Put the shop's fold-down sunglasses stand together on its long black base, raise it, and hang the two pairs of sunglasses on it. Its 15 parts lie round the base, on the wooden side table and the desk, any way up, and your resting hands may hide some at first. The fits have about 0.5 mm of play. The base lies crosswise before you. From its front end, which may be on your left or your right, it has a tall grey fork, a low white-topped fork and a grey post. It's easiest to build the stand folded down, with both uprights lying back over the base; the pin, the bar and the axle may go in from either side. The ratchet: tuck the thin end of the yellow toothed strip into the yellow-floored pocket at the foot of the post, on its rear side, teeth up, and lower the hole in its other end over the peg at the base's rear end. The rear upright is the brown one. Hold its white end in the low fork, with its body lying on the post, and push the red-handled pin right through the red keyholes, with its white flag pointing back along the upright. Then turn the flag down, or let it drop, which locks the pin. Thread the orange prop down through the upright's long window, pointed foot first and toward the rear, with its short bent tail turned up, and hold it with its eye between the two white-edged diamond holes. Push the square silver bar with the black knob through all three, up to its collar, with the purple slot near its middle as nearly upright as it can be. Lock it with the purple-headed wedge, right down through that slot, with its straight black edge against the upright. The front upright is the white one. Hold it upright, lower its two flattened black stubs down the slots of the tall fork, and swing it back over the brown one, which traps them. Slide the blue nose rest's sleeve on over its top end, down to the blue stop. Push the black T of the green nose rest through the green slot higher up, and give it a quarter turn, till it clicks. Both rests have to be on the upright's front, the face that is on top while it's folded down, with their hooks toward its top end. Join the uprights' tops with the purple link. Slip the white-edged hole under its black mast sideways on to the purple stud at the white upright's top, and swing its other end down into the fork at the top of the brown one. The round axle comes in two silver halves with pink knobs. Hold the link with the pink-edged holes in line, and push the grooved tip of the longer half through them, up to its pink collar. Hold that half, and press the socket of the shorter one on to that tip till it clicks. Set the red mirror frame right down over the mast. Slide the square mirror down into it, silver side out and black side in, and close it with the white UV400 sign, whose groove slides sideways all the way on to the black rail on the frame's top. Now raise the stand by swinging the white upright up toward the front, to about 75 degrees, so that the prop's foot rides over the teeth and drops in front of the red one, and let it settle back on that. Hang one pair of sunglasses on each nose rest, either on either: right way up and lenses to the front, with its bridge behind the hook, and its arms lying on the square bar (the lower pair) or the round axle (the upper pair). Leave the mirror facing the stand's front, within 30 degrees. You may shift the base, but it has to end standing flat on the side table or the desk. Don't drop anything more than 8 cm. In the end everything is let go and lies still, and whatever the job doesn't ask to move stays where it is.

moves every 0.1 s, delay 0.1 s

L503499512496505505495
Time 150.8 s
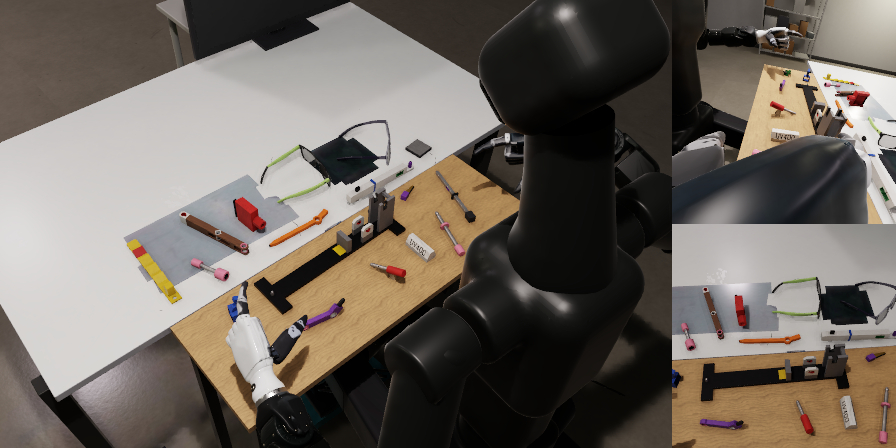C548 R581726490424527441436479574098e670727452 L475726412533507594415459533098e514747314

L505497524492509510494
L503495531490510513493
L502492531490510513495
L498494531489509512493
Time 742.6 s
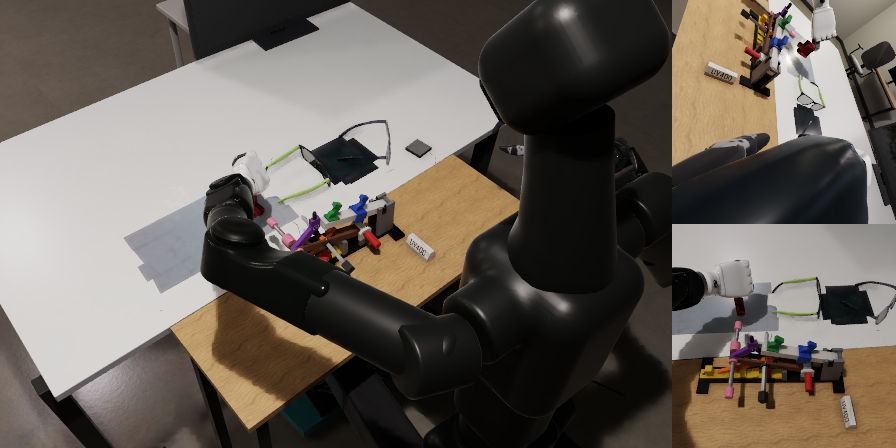C548 R583718506413549492457432559027e661739444 L449743495448570549570501571019e463684401

L501495497499492499490e496502494
L500492496499491499490e495502492
L500489494499490500490e494503491
L499484492499489500490e494503490
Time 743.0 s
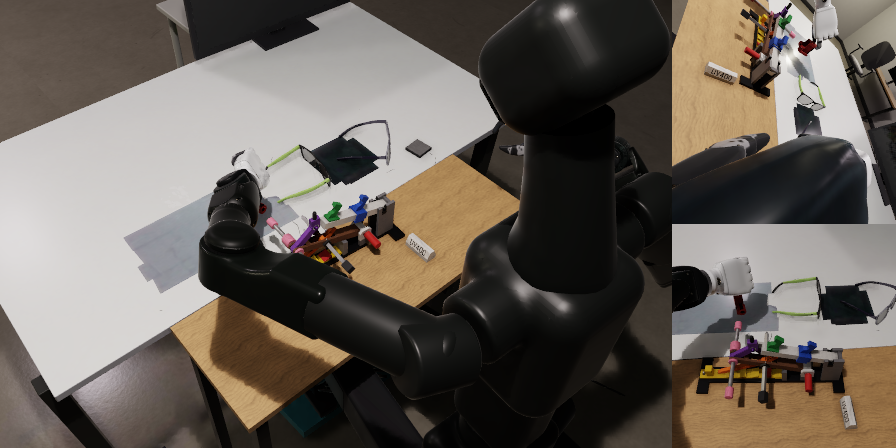C548 R583718506413549492457432559027e661739444 L448740493443571541560502580019e462685399

L499480490499489500490e494503489
L497476488499488501490e494503489
L495474486500488501490e494503488
L494472485501489501490e494503488
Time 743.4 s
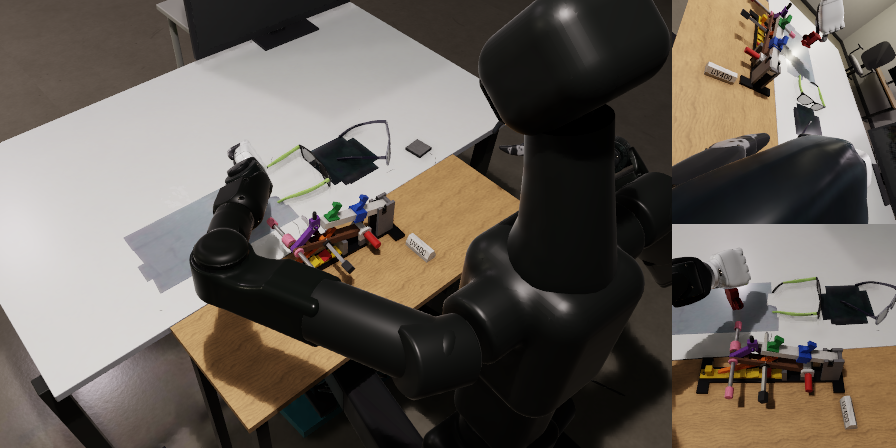C548 R583718506413549492457432559027e661739444 L447730488435571527543504590019e459686394

L492472483501489502490e494503489
L492473483501490502490e495502490
L493477485501492502490e496502492
L494481488501494502490e497502494
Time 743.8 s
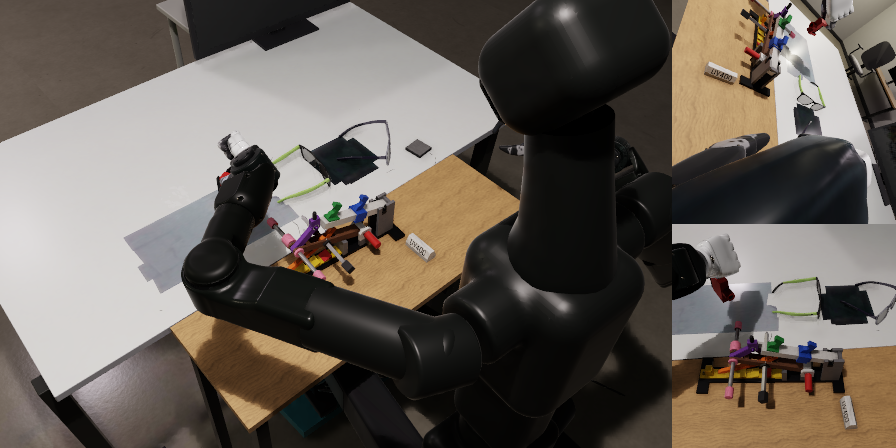C548 R583718506413549492457432559027e661739444 L445722483431570520532505595019e458686391

L496488492501496501490e498501496
L497495496e499501498
L498498499
L498499499
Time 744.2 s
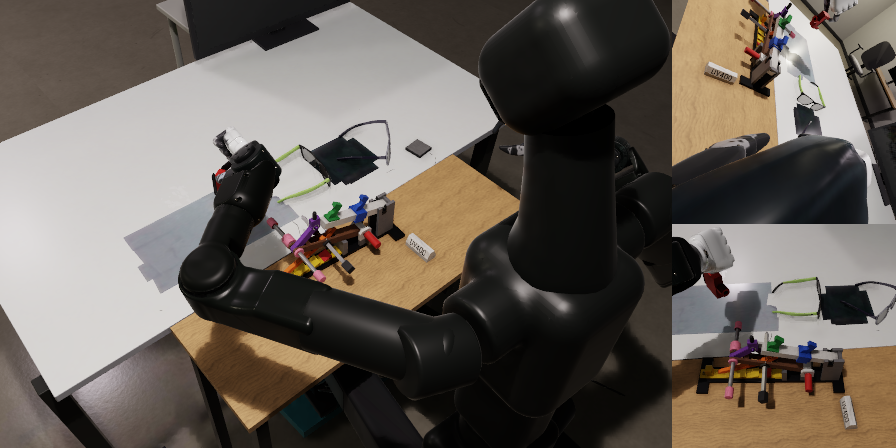C548 R583718506413549492457432559027e661739444 L444719481430569518529504596019e457687390

L499498499
L499499499
L498499500
hold
hold
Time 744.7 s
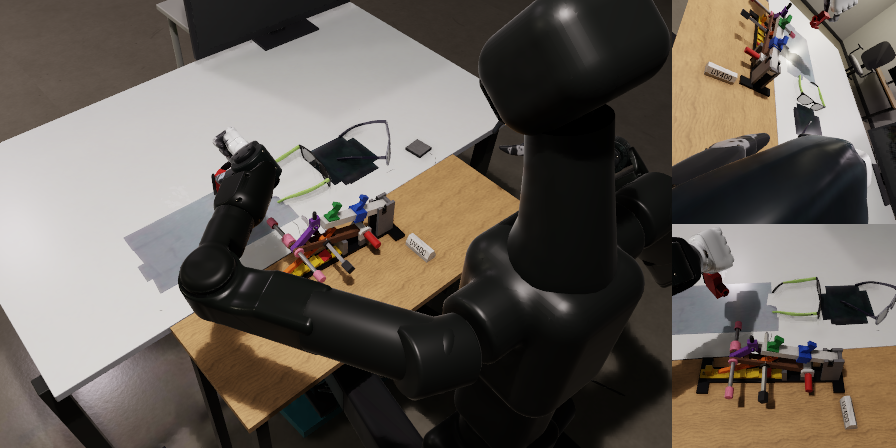C548 R583718506413549492457432559027e661739444 L444719481430569518529504596019e457688390

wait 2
L500506498e501508499
L498524492501496500490e503529496
L496548482501490498490e508555490
L496569471501486495490e516574483
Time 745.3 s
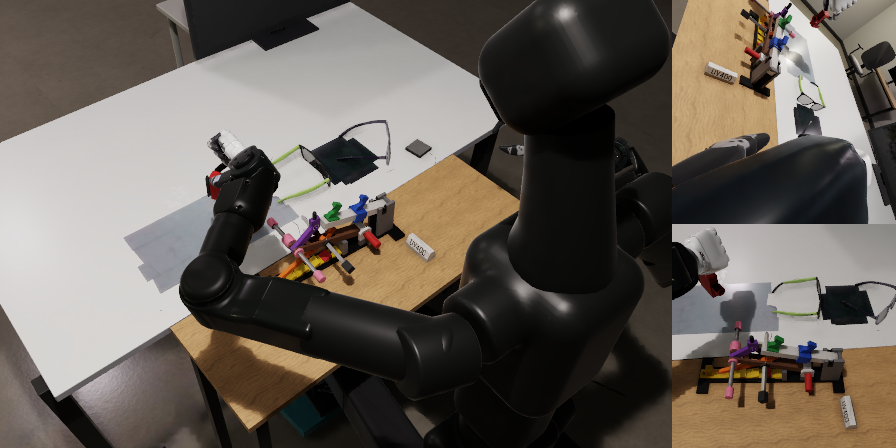C548 R583718506413549492457432559027e661739444 L439722478426566515521501598019e459697387

L496578460500484494490e522579476
L495572455500483493490e524569473
L499554465499487493490e519548479
L505530483499495495490e511523490
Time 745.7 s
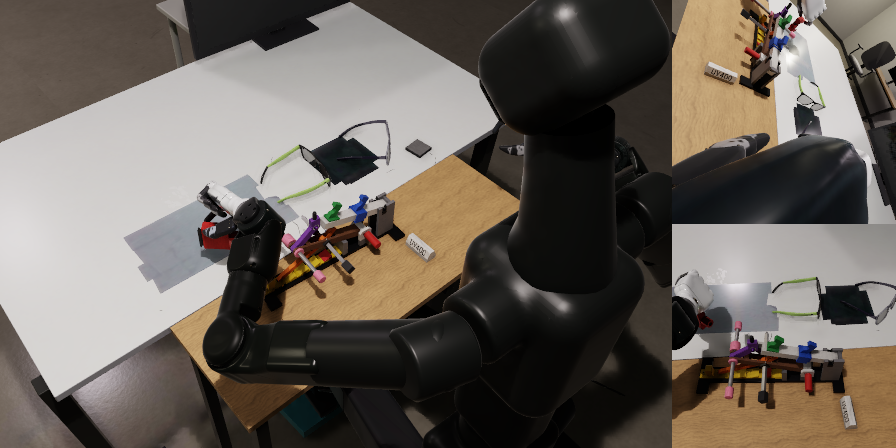C548 R583718506413549492457432559027e661739444 L435747461428569498498501600019e464718380

L507510498
L505501503
L504500503
L504501503
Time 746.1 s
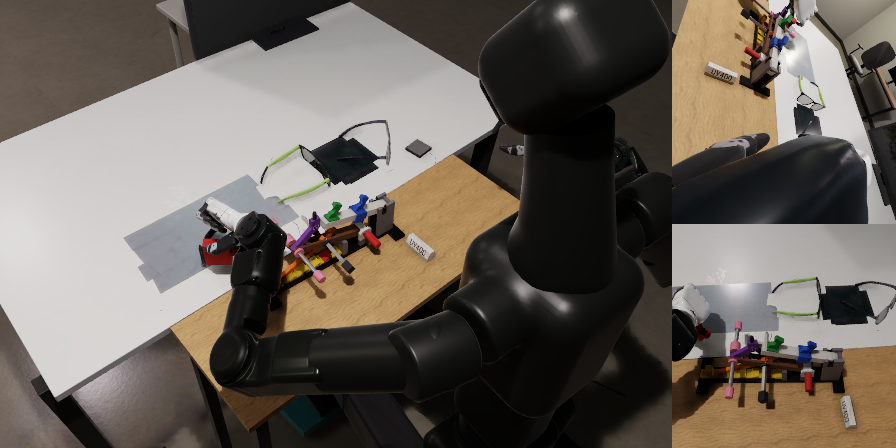C548 R583718506413549492457432559027e661739444 L436748461429570498498501600019e466722378

L505501503
L504501503
L503500502
hold
hold
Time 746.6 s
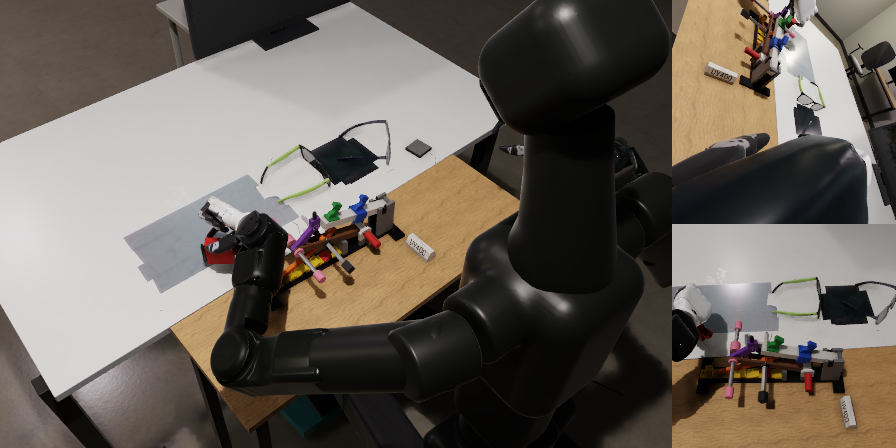C548 R583718506413549492457432559027e661739444 L436748461429570498498501600019e466722378

hold
L500504500
L500508500
L501510500
L500508499
L499507499e498497499
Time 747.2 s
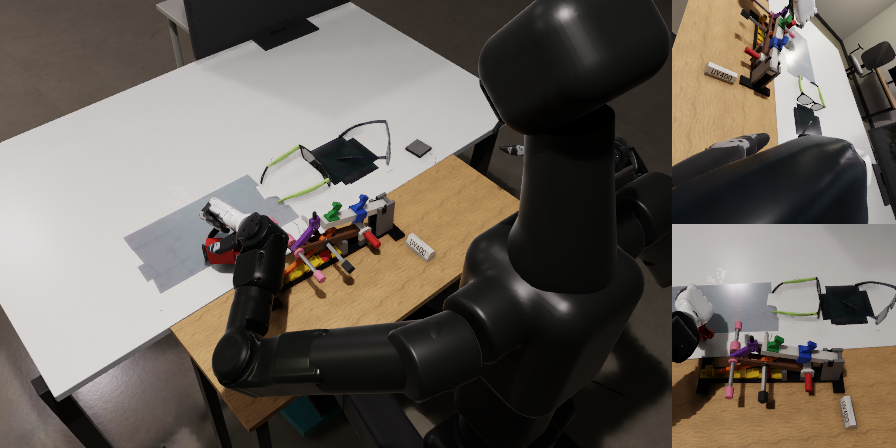C548 R583718506413549492457432559027e661739444 L437750462429571499498499600019e466723378

L499508500e498497499
L498509498
L496504497
L496502497
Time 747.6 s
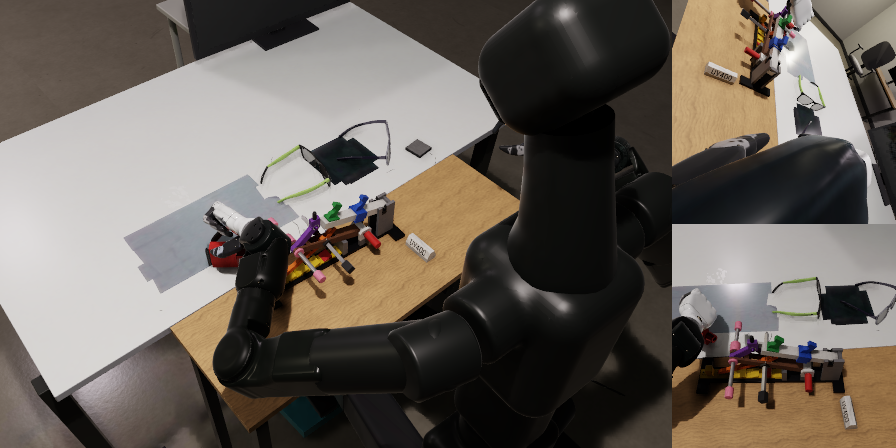C548 R583718506413549492457432559027e661739444 L438753463429571500499500600019e466723378

L496501498
L497500498
L497500498
L497500498
L497500498
L497500498
L497500498
L498500499
hold
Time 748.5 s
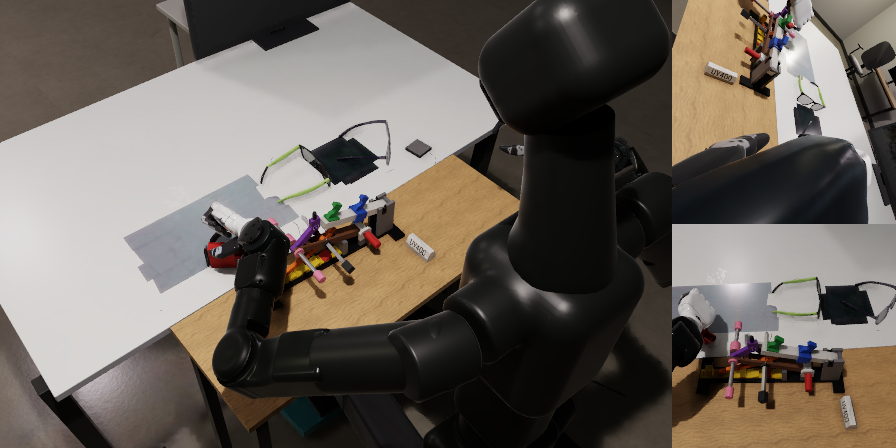C548 R583718506413549492457432559027e661739444 L437753462429570499499500600019e466723378

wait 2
L500500500499500501519
L500500500500500501519
L501501500500500500515
L501500500500500500505
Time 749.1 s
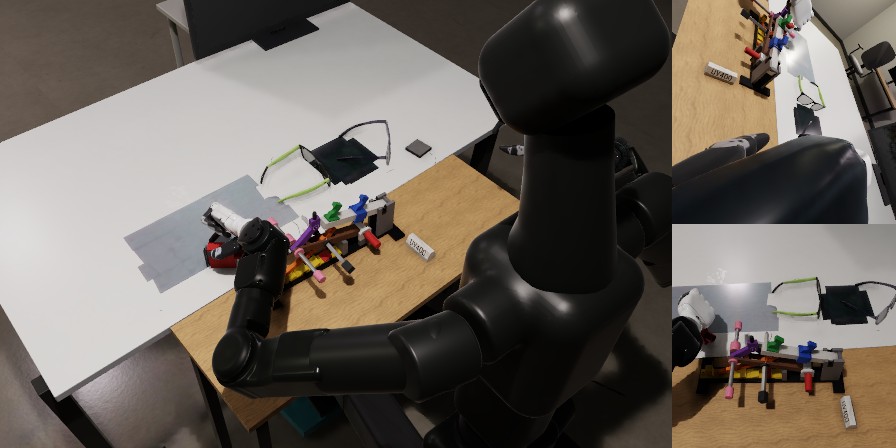C548 R583718506413549492457432559027e661739444 L437753462429570499499500600027e466723378

hold
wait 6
L503494500
L507487500
L510483501
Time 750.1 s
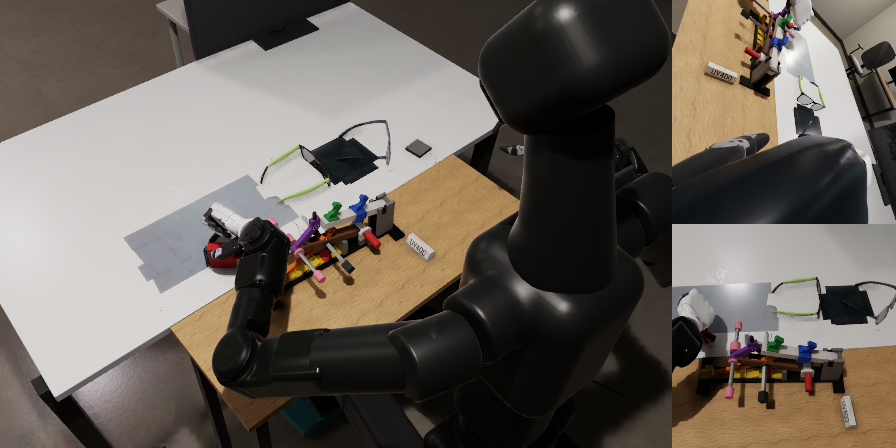C548 R583718506413549492457432559027e661739444 L438752461429570498498501600027e466722378

L510482501
L506489501
L502495501
hold
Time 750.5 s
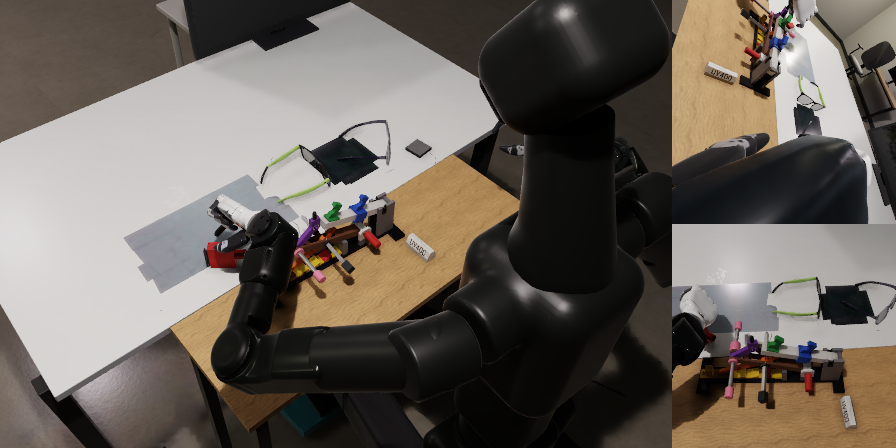C548 R583718506413549492457432559027e661739444 L441747462428570498498501600027e466721379

hold
hold
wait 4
L500489500499500492500
L500478499498499485500
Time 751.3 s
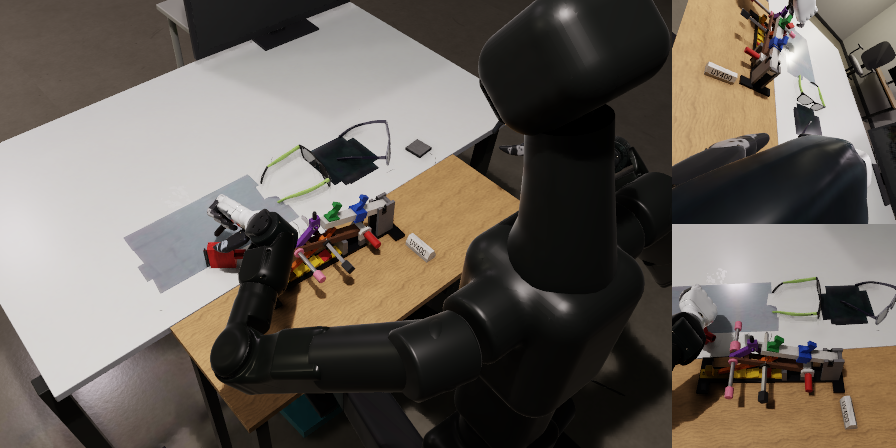C548 R583718506413549492457432559027e661739444 L442748461433574497499503600027e465719380

L498470501499498484507
L500473502500499484507e484467505
L504483501500500483506e485470501
L501488499500499485505
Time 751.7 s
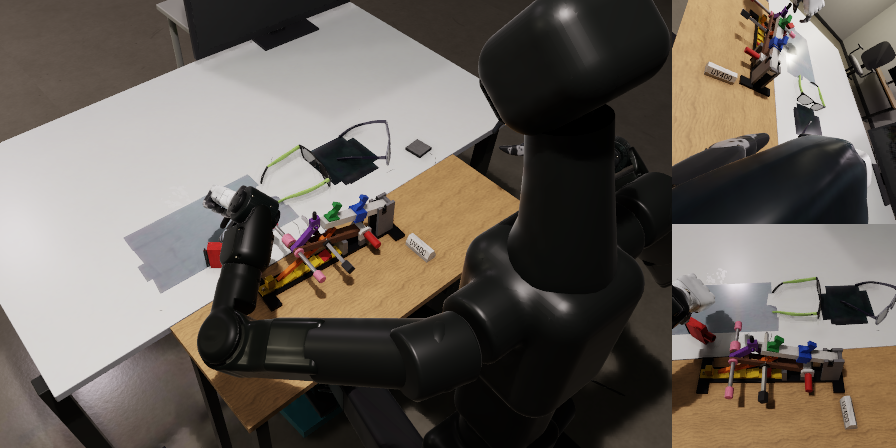C548 R583718506413549492457432559027e661739444 L445739461457590496500505600031e461711381

L505498502501500484506
L509507503502500483505e495491497
L509515503503499482500e496495494
L504518500502498485500
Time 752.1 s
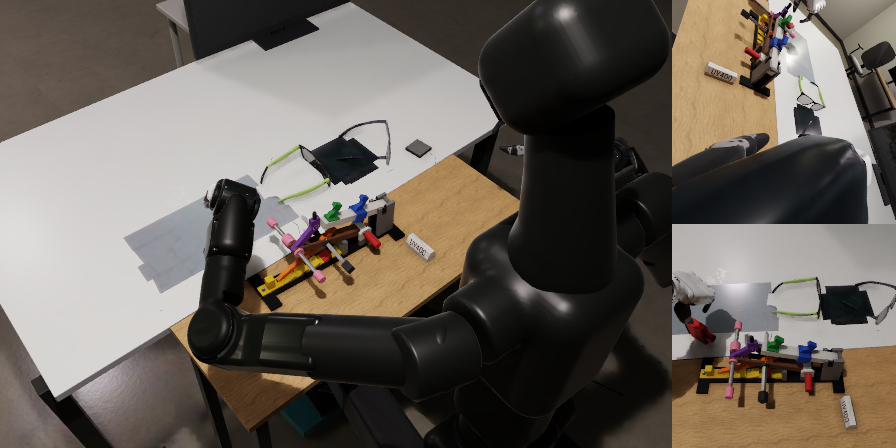C548 R583718506413549492457432559027e661739444 L450741463479598499502501600033e459708380

L501515500501498490500
L502516499500499493500
L504515501501499493500
L505515501501499494500e500502497
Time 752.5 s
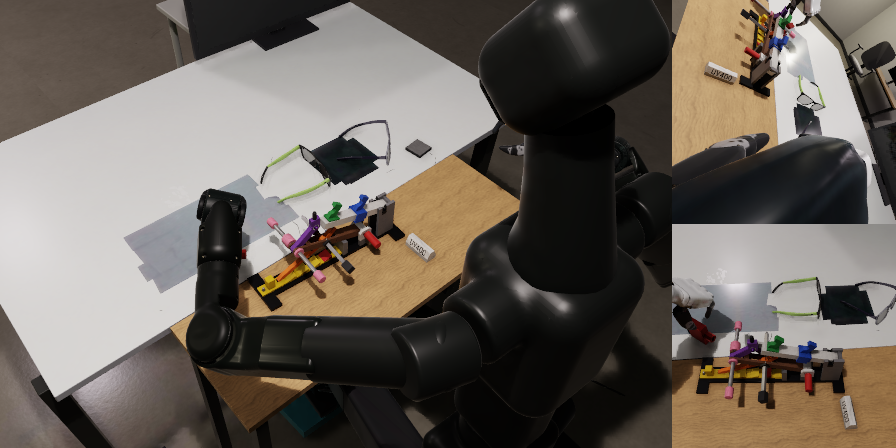C548 R583718506413549492457432559027e661739444 L449745462489599500500500600033e458708379

L506513502501500495500e499500497
L504511501500500496500
L500509499501498497500
L501509500501499497500
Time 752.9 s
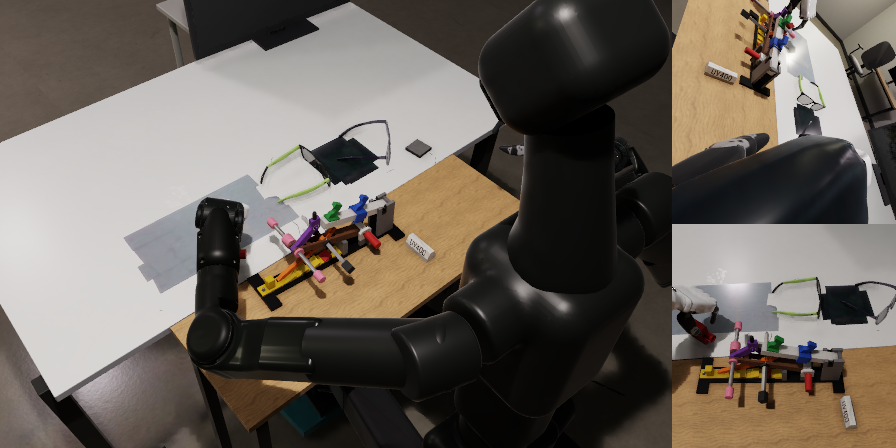C548 R583718506413549492457432559027e661739444 L452749463496600502500498600033e459709378

L502511500501499496500
L502508500500499497500
L502505500e499497499
L502502501e498496500
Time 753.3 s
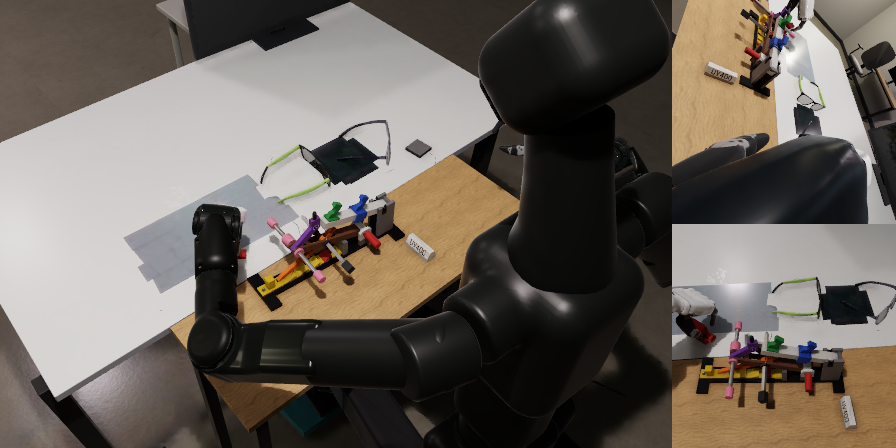C548 R583718506413549492457432559027e661739444 L453751463500600503499497600033e459710378

hold
L498500500
hold
hold
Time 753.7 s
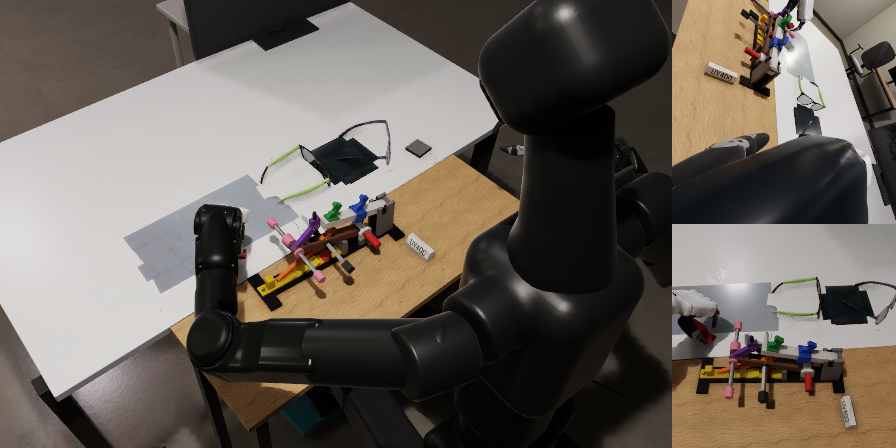C548 R583718506413549492457432559027e661739444 L453751463500600502499498600033e459709378

hold
hold
L499507500
L499512500
L501514499
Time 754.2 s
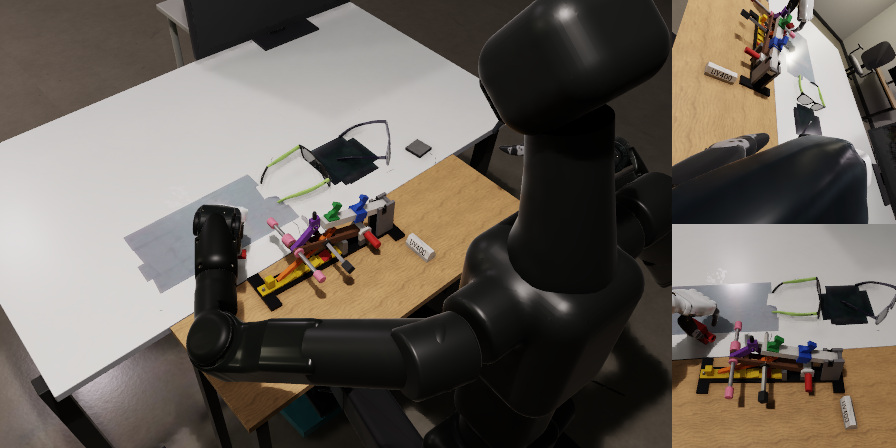C548 R583718506413549492457432559027e661739444 L452752463500600503498497600034e459710378

L502512499
L504510500
L505510502
L505511502e500499501
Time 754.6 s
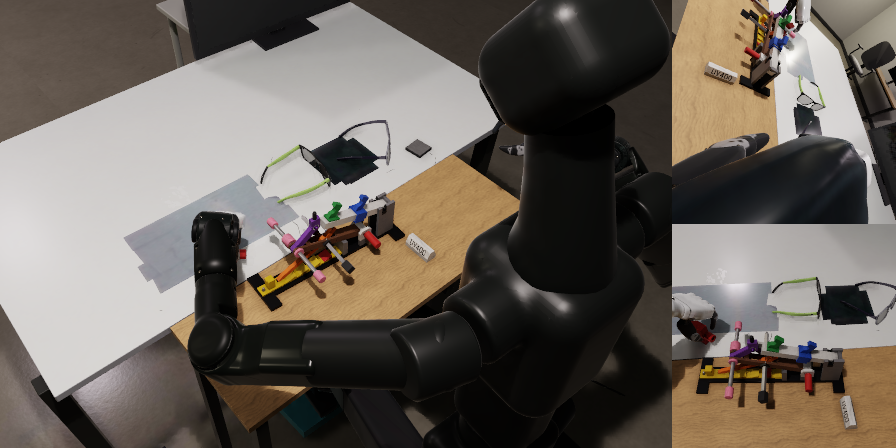C548 R583718506413549492457432559027e661739444 L451756463500600503498497600034e459711377

L506511502e500498501
L504508500
L502503501
L502501501
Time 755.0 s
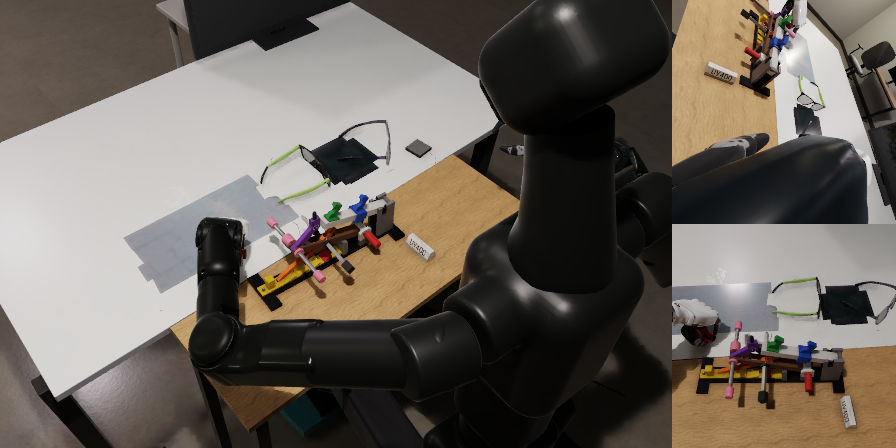C548 R583718506413549492457432559027e661739444 L452759462499600502499498600034e459711377

hold
L502500501
L502500501
L502500501
L502500501
hold
L501500501500501500464
L500500500500501500464
L500500500500500500486
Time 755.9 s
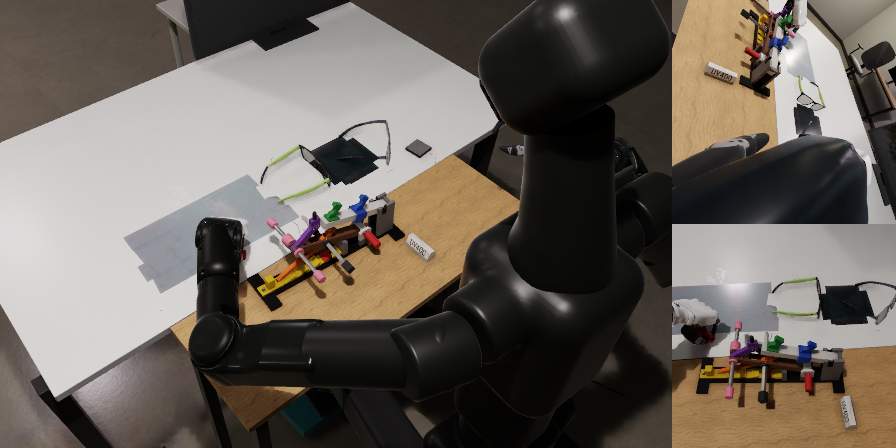C548 R583718506413549492457432559027e661739444 L452759463499600502499498600019e459711377

L501500500500500500486
L500500500500500500486
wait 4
L500477501501500501490
L499454501501501502490
L495447504503505510490
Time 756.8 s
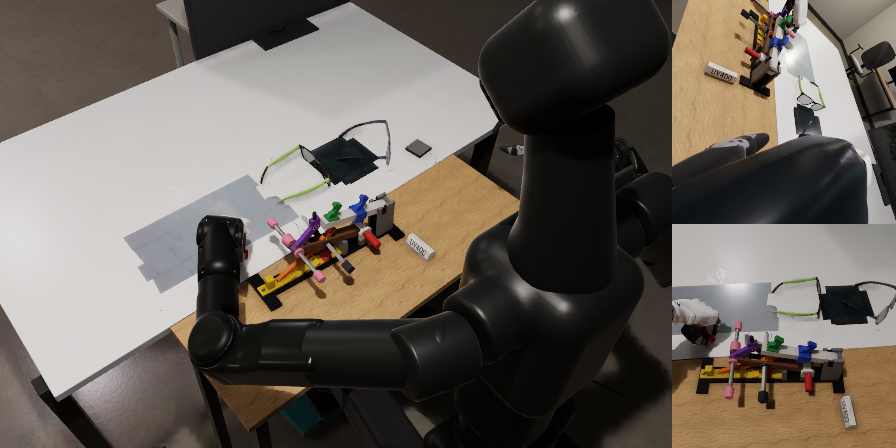C548 R583718506413549492457432559027e661739444 L454754462500600501500499600019e458708377

L489451506505507516490
L492460505505507518490
L493465504504506518490
L494467503505507518490
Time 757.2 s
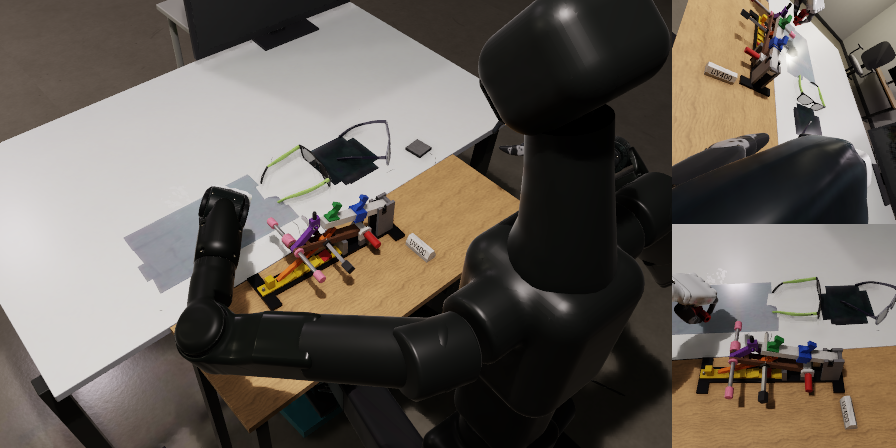C548 R583718506413549492457432559027e661739444 L451738465479597508511494599019e455701377

L494468504506507518490
L495470503506506518490
L498472503506506517490
L499474503506506517490e495486495
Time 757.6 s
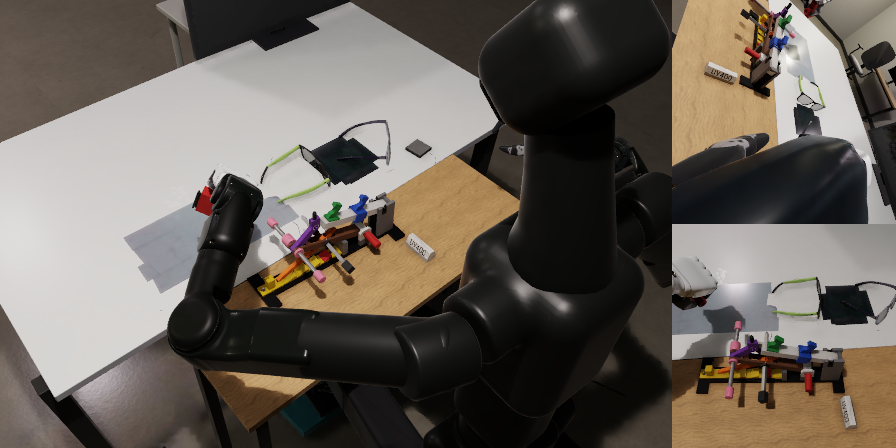C548 R583718506413549492457432559028e661739444 L450726467455587520523490597019e453696375

L499476503506505517490e496487495
L500478503507505517490
L502479503507506517490
L505483502507506516490
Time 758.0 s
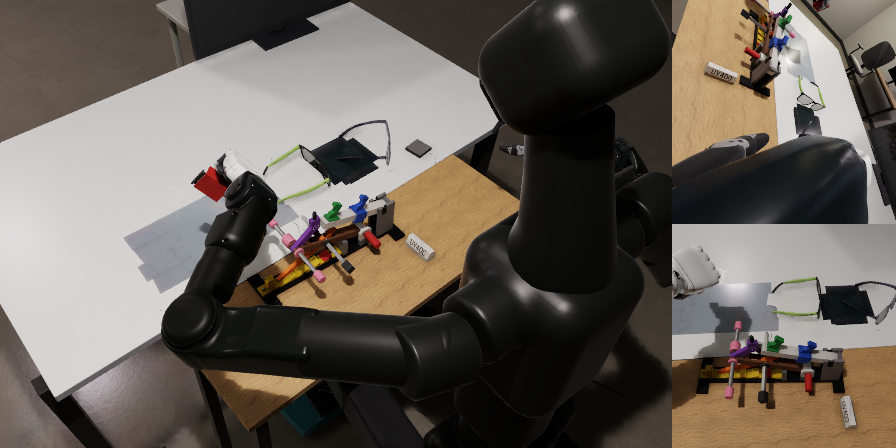C548 R583718506413549492457432559028e661739444 L450719468440574530532488594019e453694374

L506484502508506516490
L508486502508506516490
L510491500507506515490
L513493500508507514490
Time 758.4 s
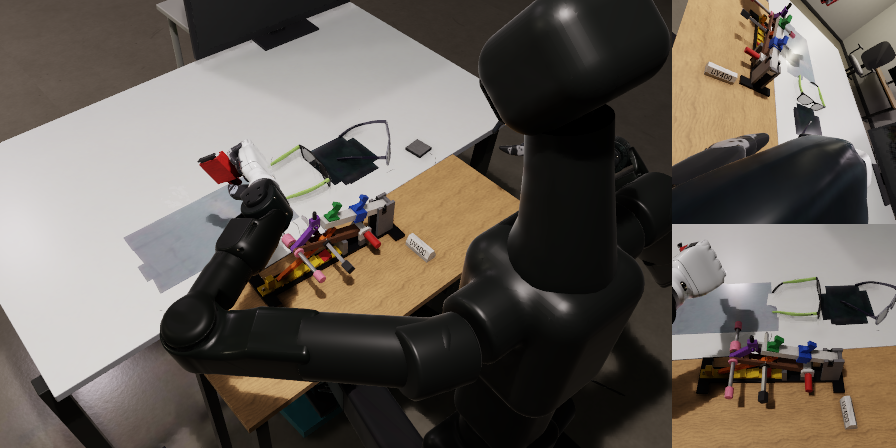C548 R583718506413549492457432559028e661739444 L453712470428555543543486589019e452695373

L515495500508508514490
L518498498508507514490
L520499497508507514490
L524503496508509513490
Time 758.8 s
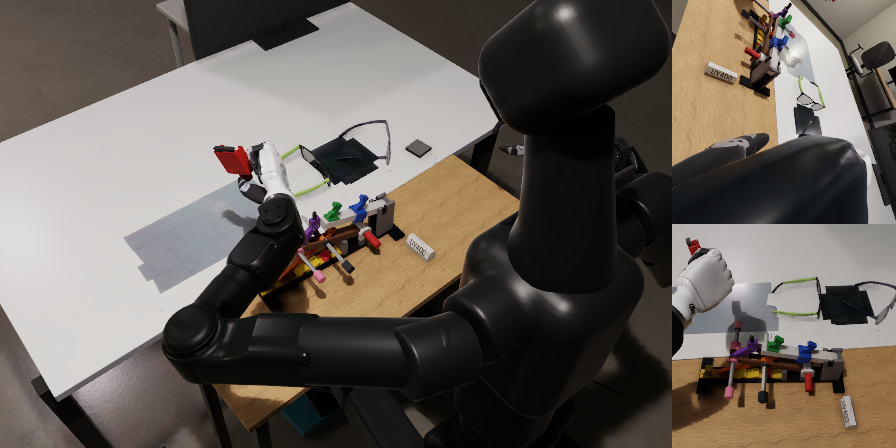C548 R583718506413549492457432559028e661739444 L459709470423532556554486583019e453699370

L526505496508509512490
L529509494508509512490
L533510493508510512490
L537513490507510511490
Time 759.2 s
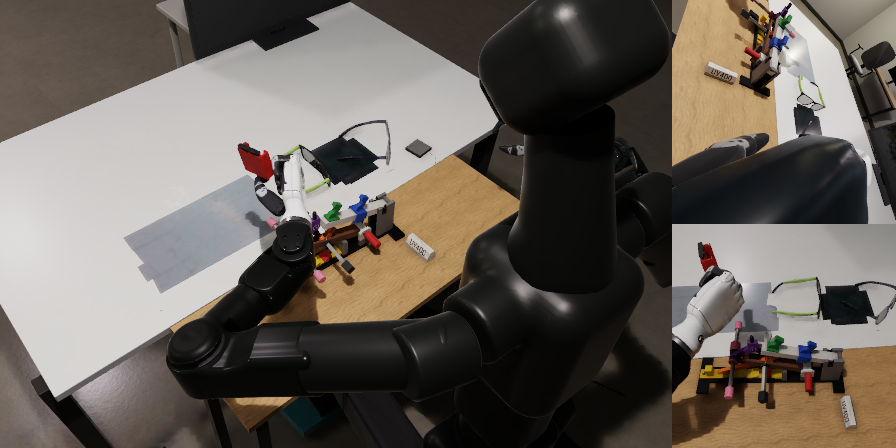C548 R583718506413549492457432559028e661739444 L469709469427508568567488574019e454705368

L538514489507510511490
L526512493503507506490e509523493
L522513492502505504490e509522492
L522508490505505506490
